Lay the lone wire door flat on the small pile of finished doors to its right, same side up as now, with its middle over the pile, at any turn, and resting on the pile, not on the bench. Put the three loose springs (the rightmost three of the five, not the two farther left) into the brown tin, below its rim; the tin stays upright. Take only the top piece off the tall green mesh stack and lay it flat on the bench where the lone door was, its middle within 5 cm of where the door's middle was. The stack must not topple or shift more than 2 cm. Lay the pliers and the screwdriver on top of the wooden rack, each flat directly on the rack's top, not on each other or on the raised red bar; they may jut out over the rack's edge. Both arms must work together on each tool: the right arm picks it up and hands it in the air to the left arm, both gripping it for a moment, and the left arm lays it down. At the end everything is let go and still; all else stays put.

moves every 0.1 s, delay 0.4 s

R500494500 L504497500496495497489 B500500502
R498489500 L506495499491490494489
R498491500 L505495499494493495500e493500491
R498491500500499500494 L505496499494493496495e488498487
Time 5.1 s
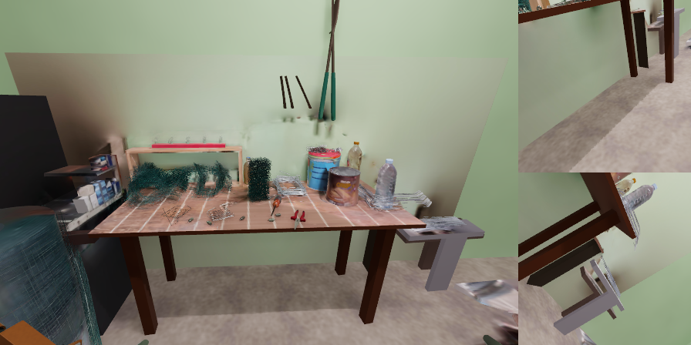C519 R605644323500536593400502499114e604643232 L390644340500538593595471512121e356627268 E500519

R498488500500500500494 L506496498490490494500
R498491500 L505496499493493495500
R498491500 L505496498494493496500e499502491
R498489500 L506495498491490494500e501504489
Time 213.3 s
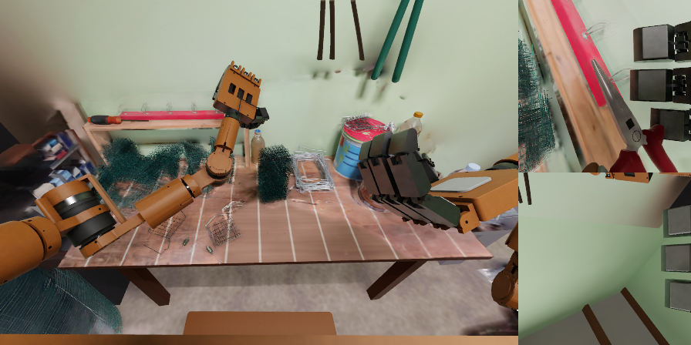C543 R567558328469446578555557561070e633617279 L480591418458585532443448564041e417598300 E500543

L498506502
L499503501500500500520
L499501500500500500520
hold
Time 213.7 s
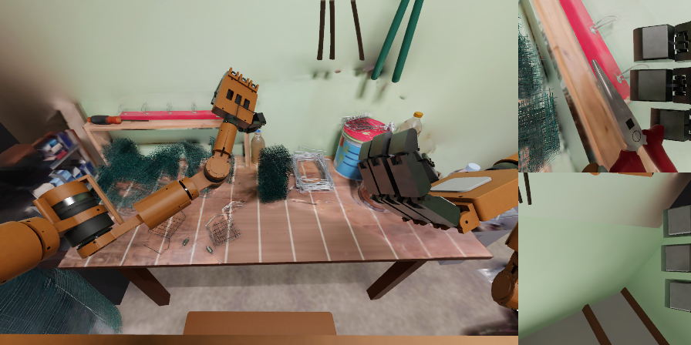C543 R567558328469446578555557561070e633617279 L478596419458585532443448564041e416599299 E500543

hold
hold
hold
L501500499500500500509
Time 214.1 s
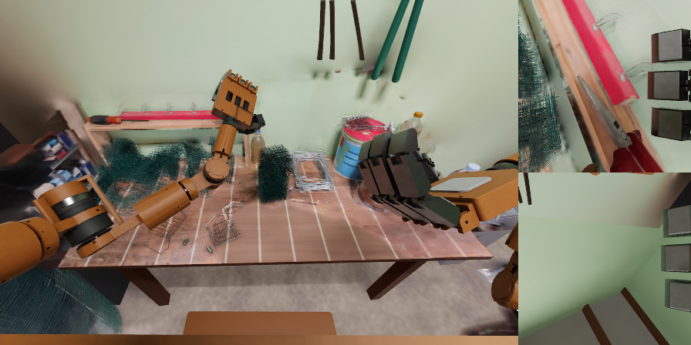C543 R567558328469446578555557561070e633617279 L477597420458585532443448564059e415599299 E500543

L501501498500500500509
L502500495500500500506
L504501491500500500507
L505497489500500500510
L505493490500500500512
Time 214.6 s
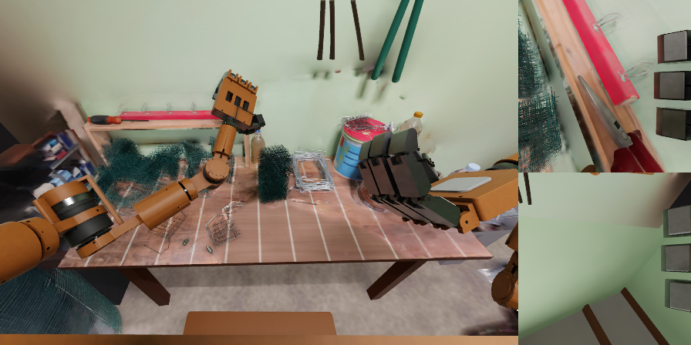C543 R567558328469446578555557561070e633617279 L477597419458585532443448564067e415599299 E500543

L506491490
L504490492500500499514
L503488495500500499513
L502488495
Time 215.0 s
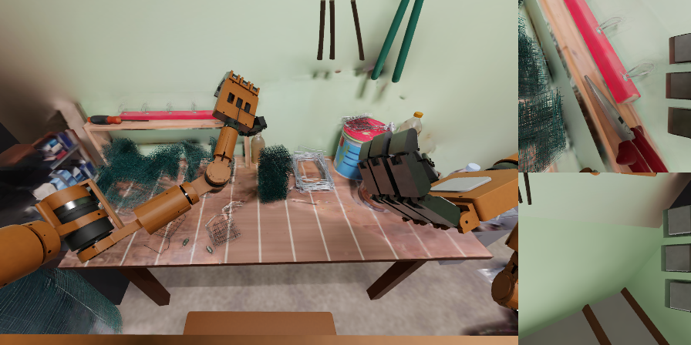C543 R567558328469446578555557561070e633617279 L479596416457584532444447563081e415601298 E500543

L503488495
L503487495
L502487495
L502491497
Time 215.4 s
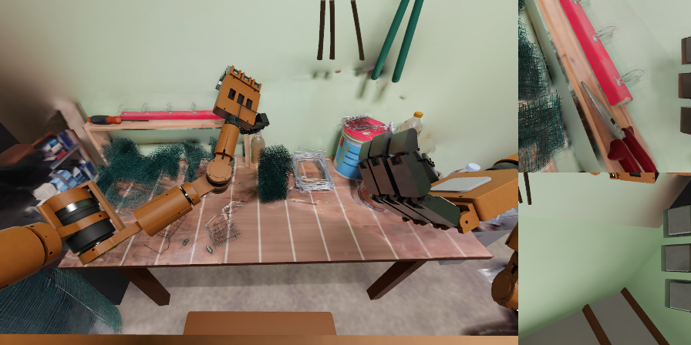C543 R567558328469446578555557561070e633617279 L480592413457584532443447563094e416602298 E500543

L501497499
hold
hold
hold
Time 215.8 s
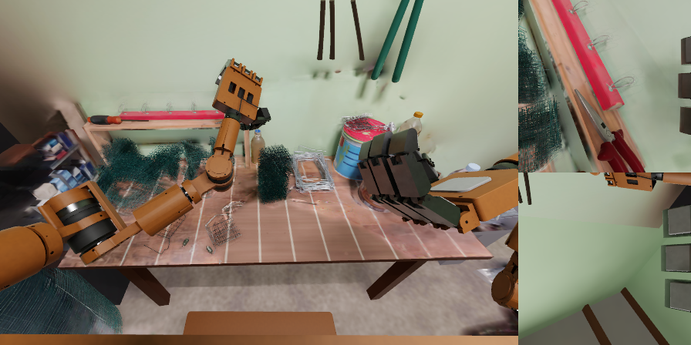C543 R567558328469446578555557561070e633617279 L481587411457584532443447563094e417601298 E500543

L498503497500499500500e500503498
L489510488500495498500e500513491
L477520476500491495500e499526482
L466528463501487492500e497536472
L454535450500482491500e496542463
L442539438499478489500e496544454
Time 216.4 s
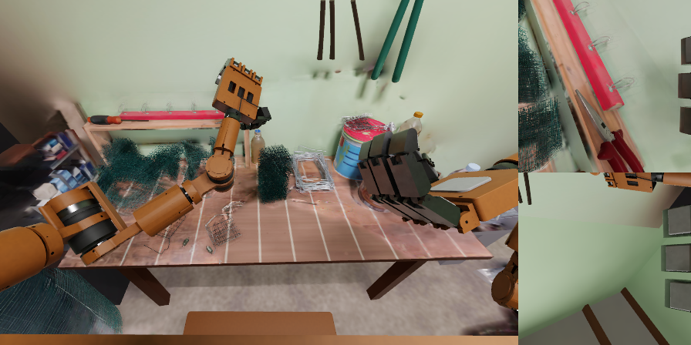C543 R567558328469446578555557561070e633617279 L480587409458585531442448562094e417603296 E500543

L435540428499476487500e495543447
L430540420498475487500e494538443
L430539416496474487500e495532442
L436536417496475488500e496525445
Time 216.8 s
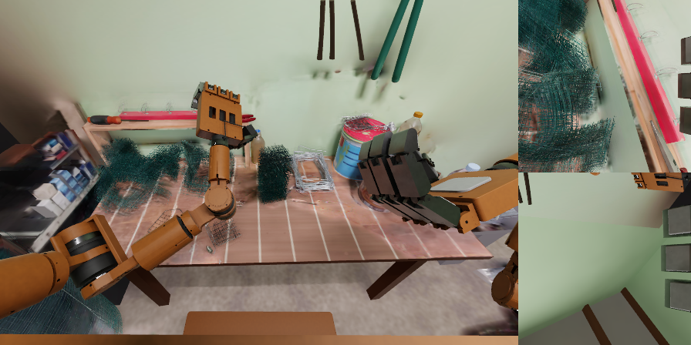C543 R567558328469446578555557561070e633617279 L464599391463590523423456547094e416618283 E500543

L446530425496479490500e496518451
L460522441496484493500e497511462
L477513464498490496500e499506478
L492505486499496498500e499502492
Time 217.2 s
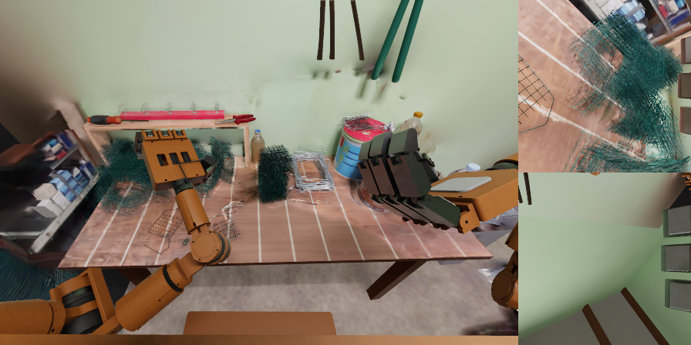C543 R567558328469446578555557561070e633617279 L435615357475597508404474515094e414633261 E500543

L499501498
hold
hold
hold
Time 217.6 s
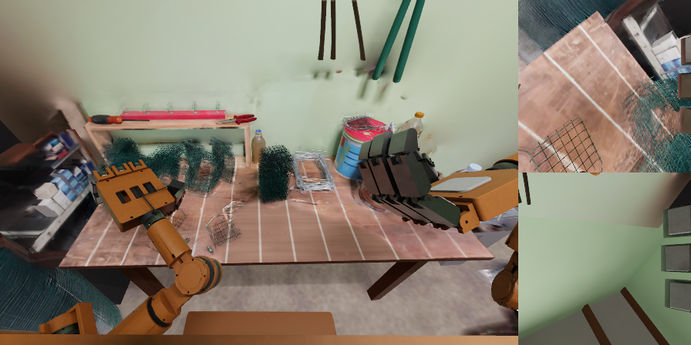C543 R567558328469446578555557561070e633617279 L420623336483599499402483495094e413638247 E500543

L503514503498502497500e497501496
L509545508494505490500e493503490
L514567507491506484500e491504485
L511556502492504486500e493503487
L504524499496501494500e496501494
L500504499
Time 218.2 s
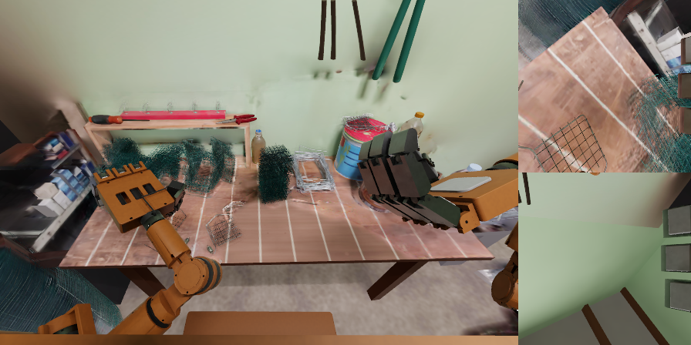C543 R567558328469446578555557561070e633617279 L421628337488599498401488498094e413638246 E500543

hold
hold
hold
L497503497
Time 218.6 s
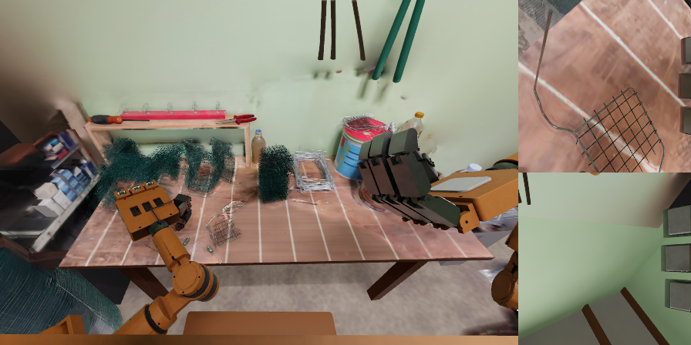C543 R567558328469446578555557561070e633617279 L425646338503599489400503503094e410639242 E500543

L494508493500499501500
L493509491
L494508492500498500500
L495510494
L497512496
L498512497
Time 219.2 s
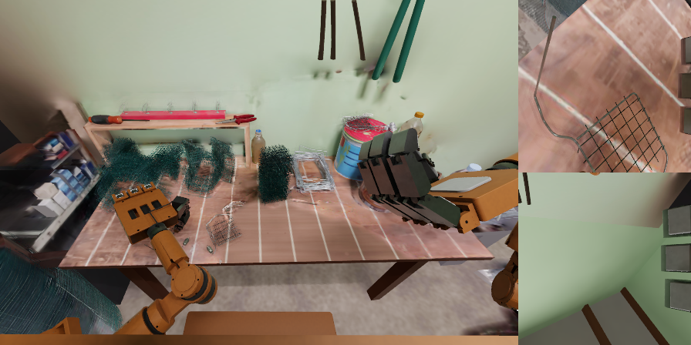C543 R567558328469446578555557561070e633617279 L423648337503599489400503502094e409639241 E500543

L498508499500500500494
L499506500500500500494
L500504499500500500493
L500503499500500500492
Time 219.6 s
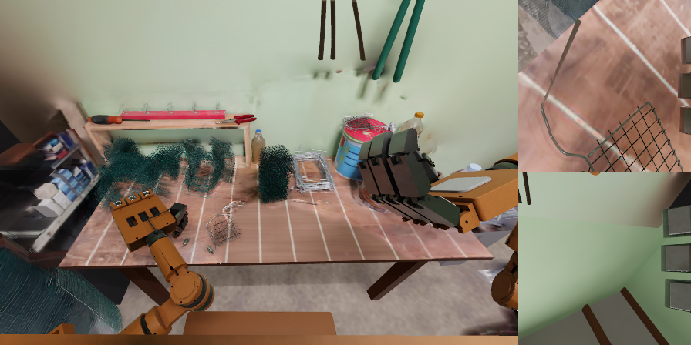C543 R567558328469446578555557561070e633617279 L422652334503599489400503500094e407640238 E500543

L500502499499500500491
L500501499499500501489
hold
hold
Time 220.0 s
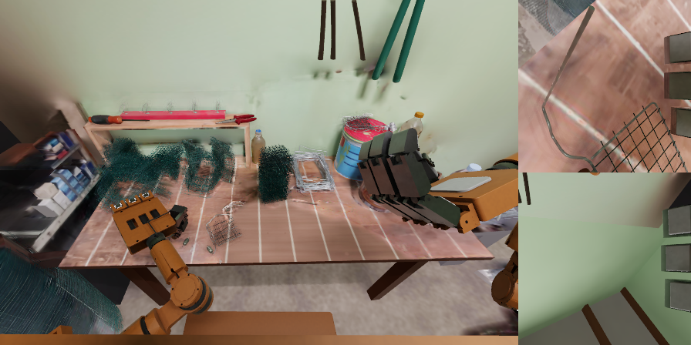C543 R567558328469446578555557561070e633617279 L421653335504600491400504500078e406640237 E500543

L499501499
hold
L499495499
L499489499
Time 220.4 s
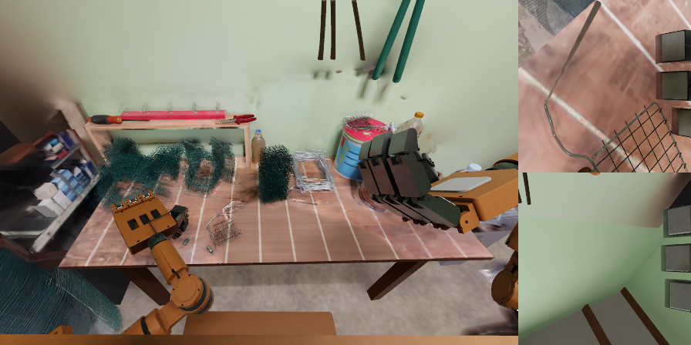C543 R567558328469446578555557561070e633617279 L422653335503600491400503500067e406640237 E500543

L500487500
L501486501
L500486500
L500486500
L500486500
L500486500
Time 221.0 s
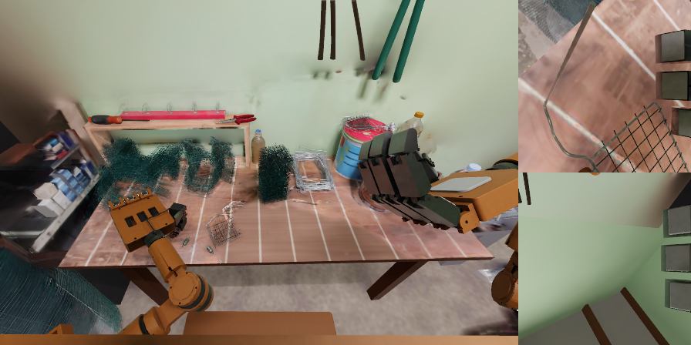C543 R567558328469446578555557561070e633617279 L421650334502599489400502500067e407640238 E500543

L501492500
L501498501
hold
hold
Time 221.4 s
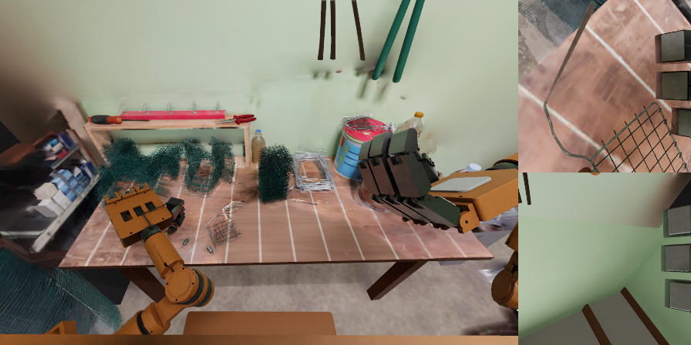C543 R567558328469446578555557561070e633617279 L421645334502599489400502500067e408640239 E500543

hold
L513503500499502499500e503499504
L546508502498506497500e515495515
L579510502497510496500e528490528
L595503498498512497500e536484536
L589494494501512501500e537480537
